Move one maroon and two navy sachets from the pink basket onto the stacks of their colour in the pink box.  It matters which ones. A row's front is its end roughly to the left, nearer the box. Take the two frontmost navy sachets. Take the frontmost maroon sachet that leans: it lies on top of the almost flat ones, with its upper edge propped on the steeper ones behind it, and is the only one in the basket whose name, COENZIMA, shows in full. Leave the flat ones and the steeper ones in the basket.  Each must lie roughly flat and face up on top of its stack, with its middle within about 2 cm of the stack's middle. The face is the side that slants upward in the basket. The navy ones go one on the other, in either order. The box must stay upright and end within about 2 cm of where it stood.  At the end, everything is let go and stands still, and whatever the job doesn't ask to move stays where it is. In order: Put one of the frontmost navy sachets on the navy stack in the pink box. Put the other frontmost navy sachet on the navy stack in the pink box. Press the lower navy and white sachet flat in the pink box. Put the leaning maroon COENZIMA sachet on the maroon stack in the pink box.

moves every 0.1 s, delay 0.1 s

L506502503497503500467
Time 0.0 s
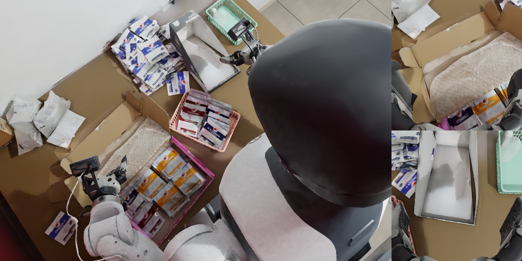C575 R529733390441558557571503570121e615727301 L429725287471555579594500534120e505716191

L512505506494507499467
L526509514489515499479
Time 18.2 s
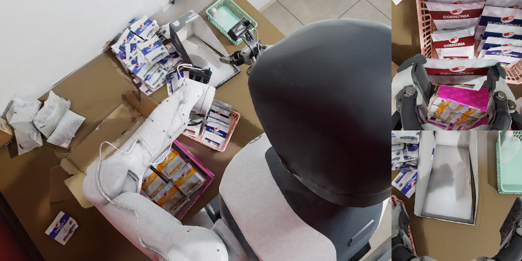C575 R529733390441558557571503570121e615727301 L498748334500598519594506468072e447681262

L489494435494508505500
L488498435495508504500
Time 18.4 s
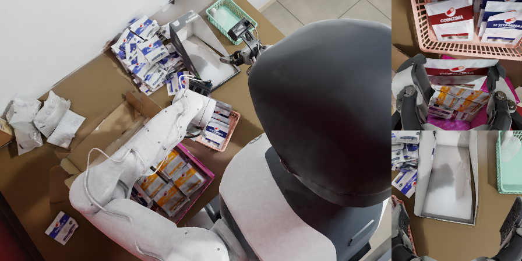C575 R529733390441558557571503570121e615727301 L495746318497599514592509461072e441677255

L479502437495507504500e477478462
L474504438495507504500e479474458
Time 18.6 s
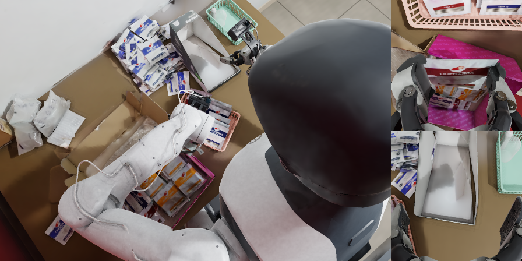C575 R529733390441558557571503570121e615727301 L493747308495599512590509457072e437675249

L466505442496506505500
L466507443496506504500
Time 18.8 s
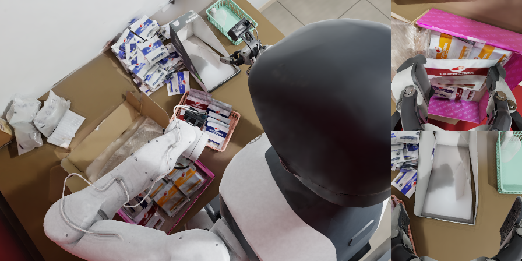C575 R529733390441558557571503570121e615727301 L486748296492599508587511453072e433670240

L464508444496505503500
L463508444496505503500
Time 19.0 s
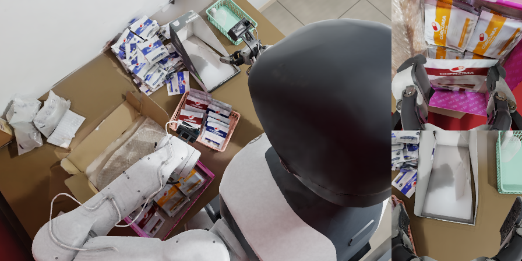C575 R529733390441558557571503570121e615727301 L479750285490599506585512448072e431667228

L463508445495504503500
L464509445495504503500
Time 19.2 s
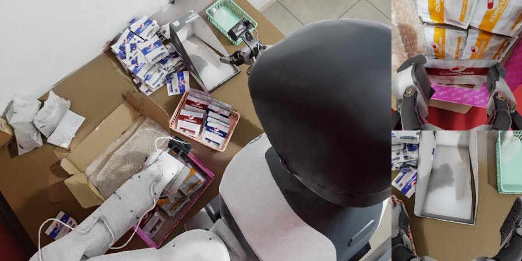C575 R529733390441558557571503570121e615727301 L469752271487599503582512444071e432662212

L469508454496504502500
L475507460497503502500
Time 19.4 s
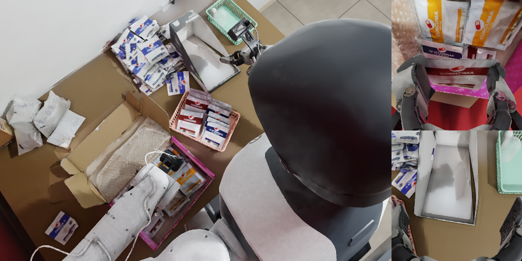C575 R529733390441558557571503570121e615727301 L464753264486599501580512441071e433659203

L483504475
L491502483498500500500
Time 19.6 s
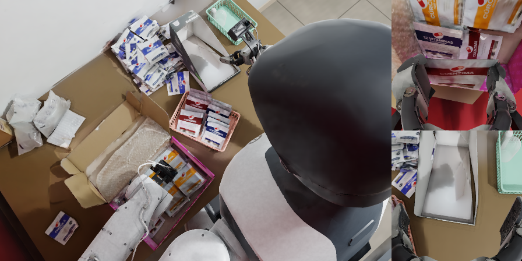C575 R529733390441558557571503570121e615727301 L458755255484599500579513440071e436657194

L496500493
L499500498
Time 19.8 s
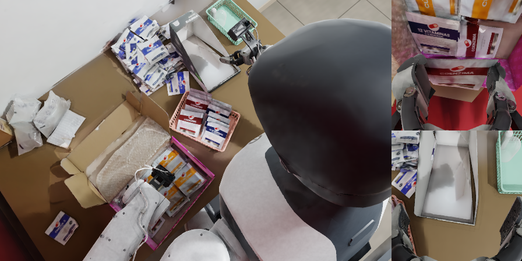C575 R529733390441558557571503570121e615727301 L457755254484599498579512439071e437656192

hold
hold
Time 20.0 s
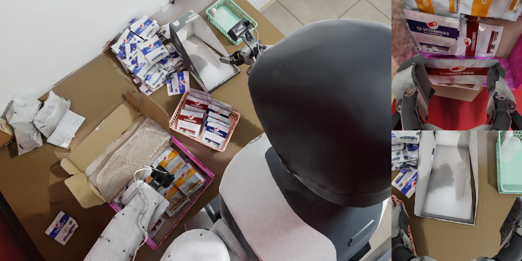C575 R529733390441558557571503570121e615727301 L457755253484599498579512439071e437656192

hold
L502506499
L504512497501500501500
L509525490502500501500
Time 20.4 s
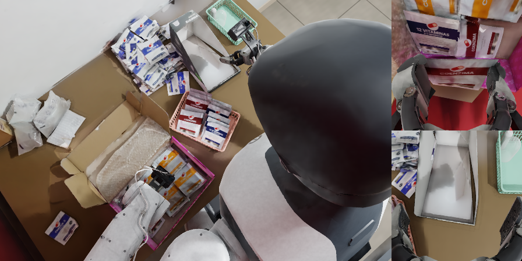C575 R529733390441558557571503570121e615727301 L458756253484599499579513439071e437656192

L513536486
L513536484
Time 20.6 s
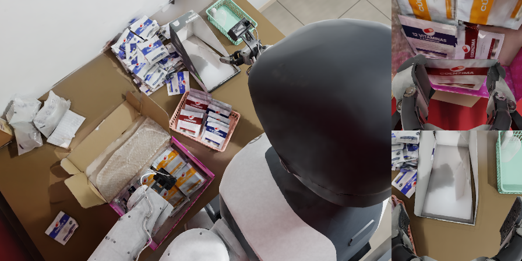C575 R529733390441558557571503570121e615727301 L459762252482598502578515440071e437658194

L508531489499499499500
L504521494
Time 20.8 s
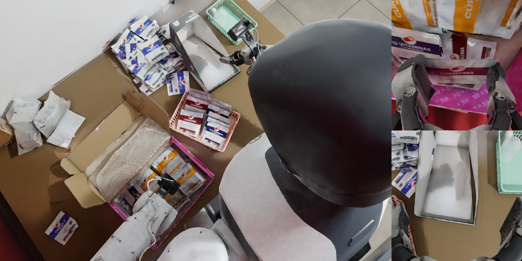C575 R529733390441558557571503570121e615727301 L461769249483599501579515440071e436660196

L502515495
L501508498500501500514
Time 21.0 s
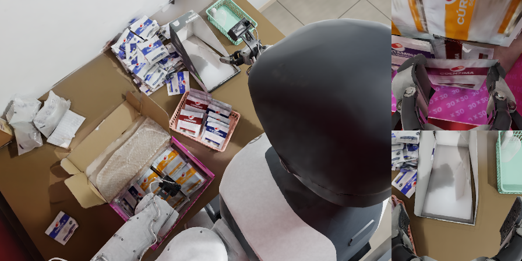C575 R529733390441558557571503570121e615727301 L462772248483599501579514441071e436662197

L500504499500501500513
L500502500500500500509
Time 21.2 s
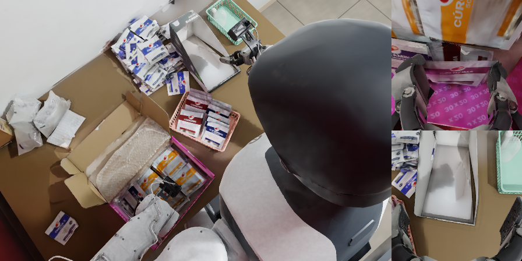C575 R529733390441558557571503570121e615727301 L462774248483599501579514440078e435663198

hold
hold
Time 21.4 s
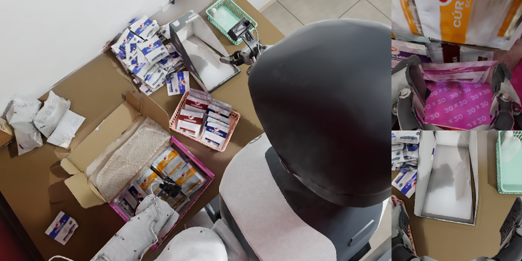C575 R529733390441558557571503570121e615727301 L462774248483599501579514440083e435663198

hold
L500493502
L500485504
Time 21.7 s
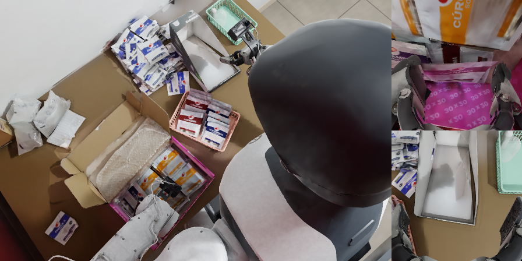C575 R529733390441558557571503570121e615727301 L462774248483599501579514440083e435662198

L497468510500500499500
L496455514499500499500
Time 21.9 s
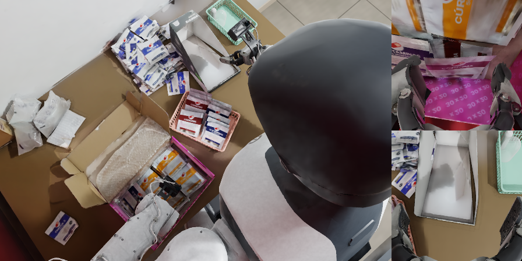C575 R529733390441558557571503570121e615727301 L462770248484599500579513440083e436661196

L493452519498500498500
L494455521496500497500
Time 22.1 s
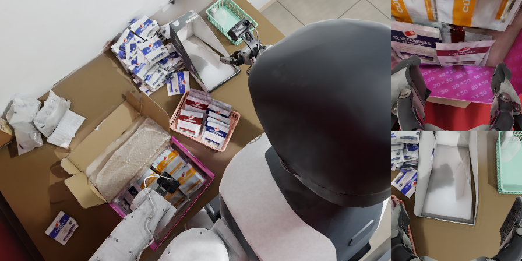C575 R529733390441558557571503570121e615727301 L462761250486599497579510440083e436658194

L492467518498500498500
L494478515500501499500
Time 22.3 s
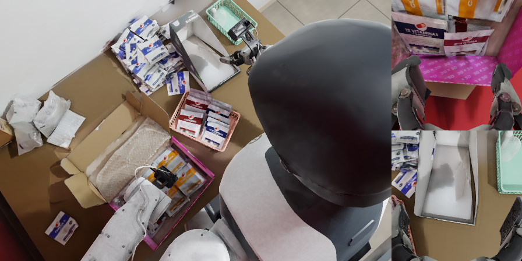C575 R529733390441558557571503570121e615727301 L461753253488599493580505440083e436656194

L497490506
L498496504
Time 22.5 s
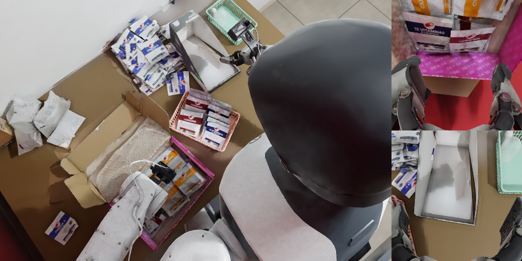C575 R529733390441558557571503570121e615727301 L460749255489599493580505440083e436656195

hold
hold
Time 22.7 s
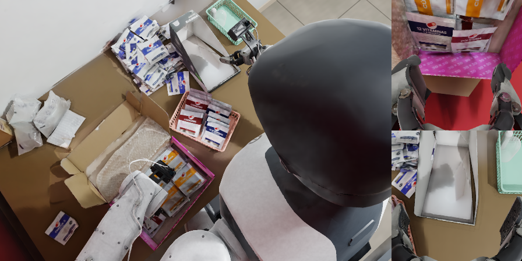C575 R529733390441558557571503570121e615727301 L460749255489599493580505440083e436656195

L501506497502501500500
L502513494505502500500
L505524484508502500500
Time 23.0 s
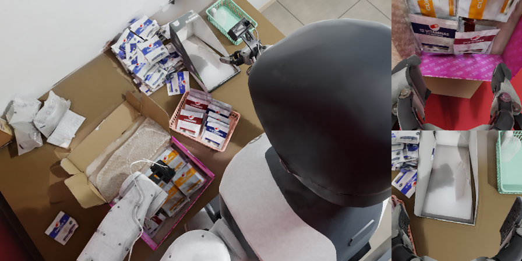C575 R529733390441558557571503570121e615727301 L460751256488599497579507439083e437655193

L507531479510502500500
L509536475509501499500
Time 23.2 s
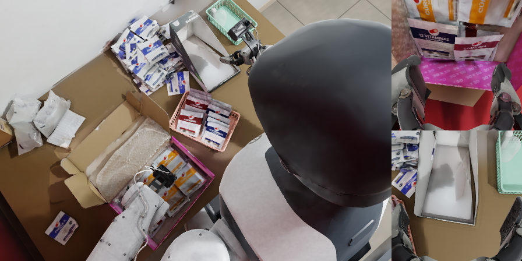C575 R529733390441558557571503570121e615727301 L460756254487599505577513438083e439655189

L508537477509501500500
L503533483504500500500
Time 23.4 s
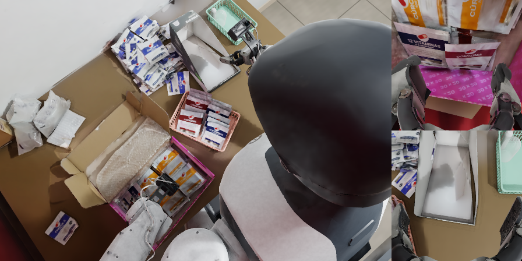C575 R529733390441558557571503570121e615727301 L461763251487598514576519438083e441654186

L502529489
L499520499
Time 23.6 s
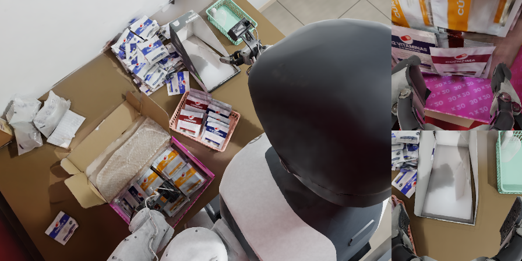C575 R529733390441558557571503570121e615727301 L462769248487598515577520439083e441655186

L499515500
L499508500500500500482
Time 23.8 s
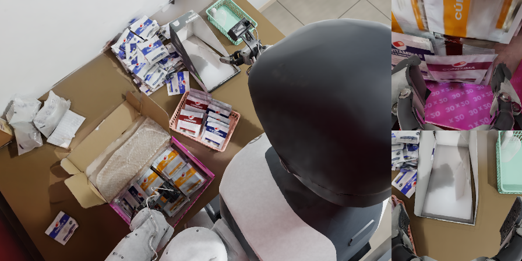C575 R529733390441558557571503570121e615727301 L461773248487598515577519439083e439657189

L500505500500500500482
L500502500501500500488
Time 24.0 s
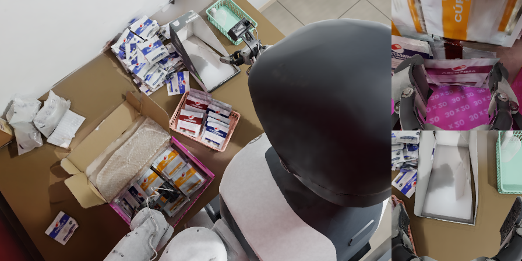C575 R529733390441558557571503570121e615727301 L461774248487598515577519439072e439658190

hold
hold
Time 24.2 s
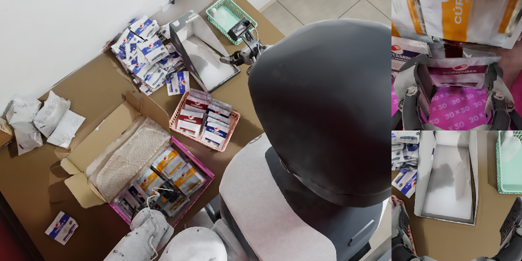C575 R529733390441558557571503570121e615727301 L461775248487598516576520439066e439658190

hold
hold
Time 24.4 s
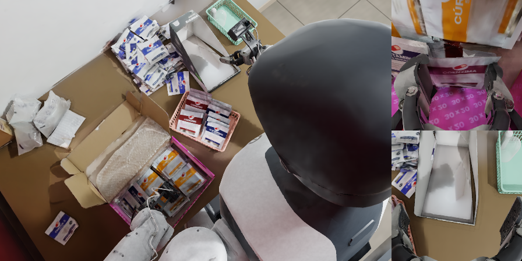C575 R529733390441558557571503570121e615727301 L461775248487598516576520439066e439658190

L501500497499498499500
L502500496497497497500
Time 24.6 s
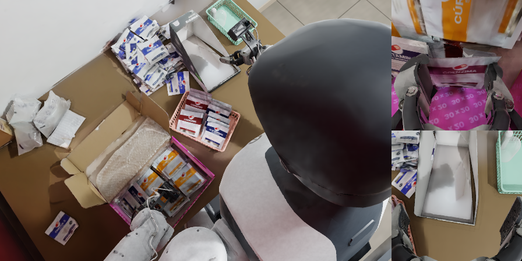C575 R529733390441558557571503570121e615727301 L461775248488598516577520439065e439658190

L502500496497496496500
L500500498498495497500
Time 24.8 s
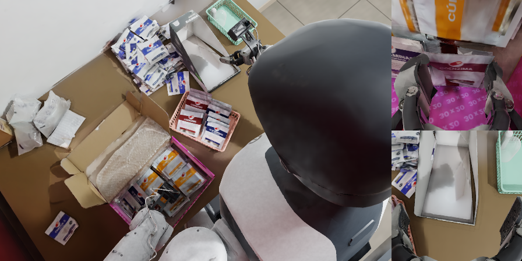C575 R529733390441558557571503570121e615727301 L462775246490599513579516441065e439658190

L501500497498496498500
L501500498498497498500
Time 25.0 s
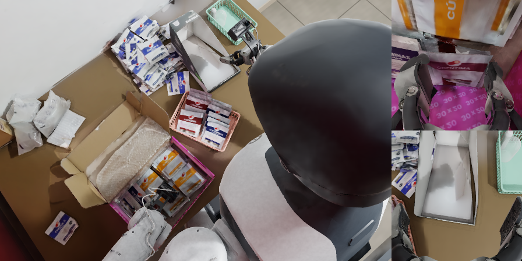C575 R529733390441558557571503570121e615727301 L463775246492599511581513443065e439658190

hold
L499499501
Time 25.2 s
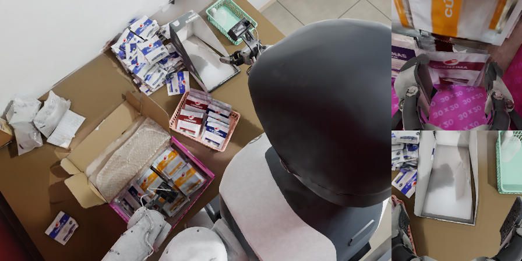C575 R529733390441558557571503570121e615727301 L463775245493599509583511445065e439658190

hold
hold
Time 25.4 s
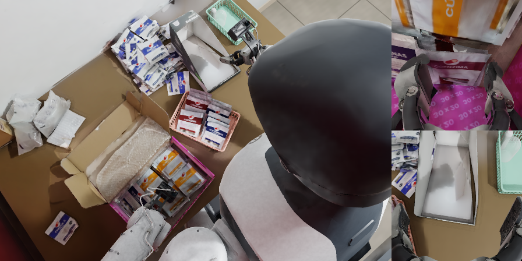C575 R529733390441558557571503570121e615727301 L463775245493599509583511445065e439658189

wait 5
L499493502
L499485503
L497469509500500499519
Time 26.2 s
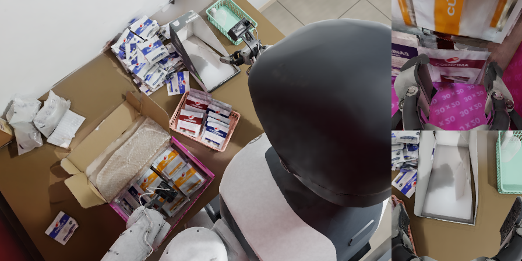C575 R529733390441558557571503570121e615727301 L463773245493599509583511445065e440657188

L496456513498500498518
L493453520497500498512
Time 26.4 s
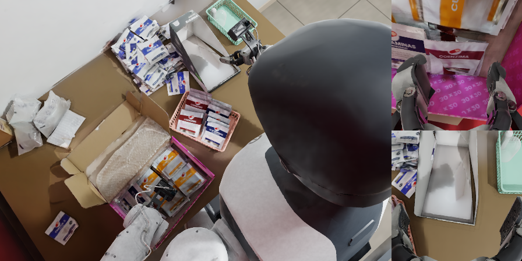C575 R529733390441558557571503570121e615727301 L463766246495600507583508445077e441654186

L493455522496500497500
L493468518498500498500
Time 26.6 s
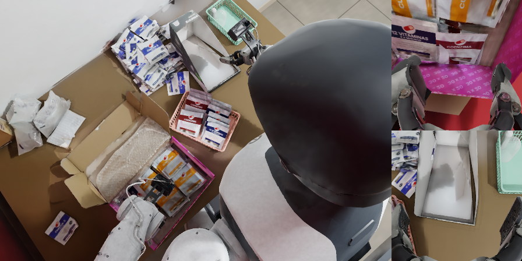C575 R529733390441558557571503570121e615727301 L462757249498600502583503445083e442653184

L494480514499501499500
L498491505
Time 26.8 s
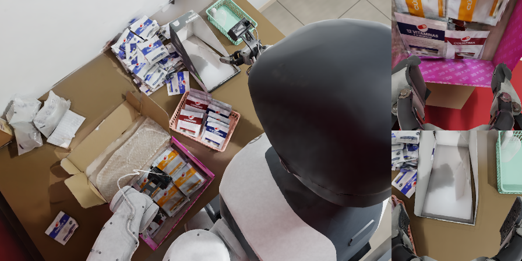C575 R529733390441558557571503570121e615727301 L461751252500600501583501445083e442652185

L497497504
hold
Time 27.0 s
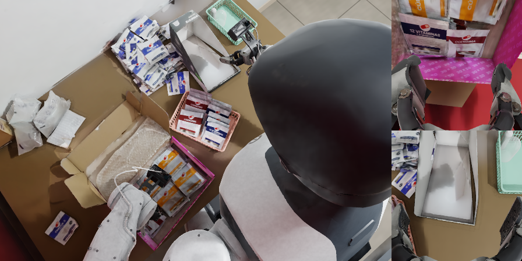C575 R529733390441558557571503570121e615727301 L461750253500600500583500444083e442652185

hold
hold
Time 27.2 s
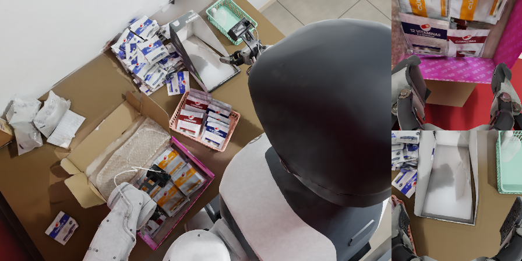C575 R529733390441558557571503570121e615727301 L460750253500600500583500444083e442652185

hold
hold
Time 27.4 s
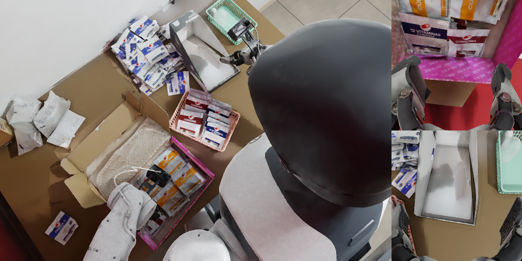C575 R529733390441558557571503570121e615727301 L460750253500600500583500444083e442652185

hold
hold
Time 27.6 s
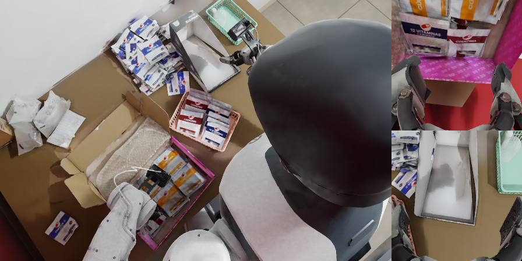C575 R529733390441558557571503570121e615727301 L460750253500600500583500444083e441652185

hold
hold
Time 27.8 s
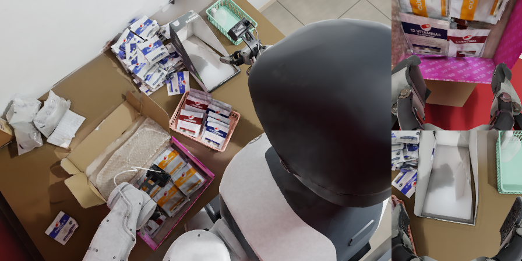C575 R529733390441558557571503570121e615727301 L460750253500600500583500444083e441652185

hold
hold
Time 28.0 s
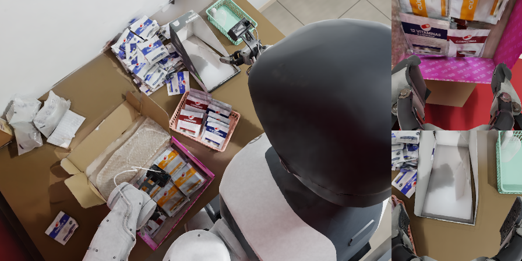C575 R529733390441558557571503570121e615727301 L460750253500600500583500444083e441652185

hold
hold
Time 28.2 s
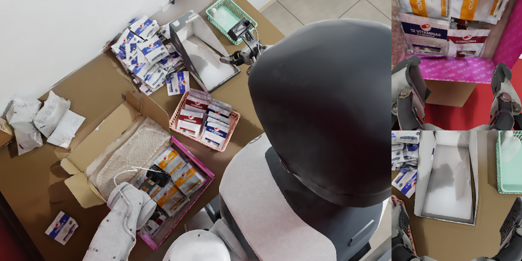C575 R529733390441558557571503570121e615727301 L460750253500600500583500444083e441652185

done
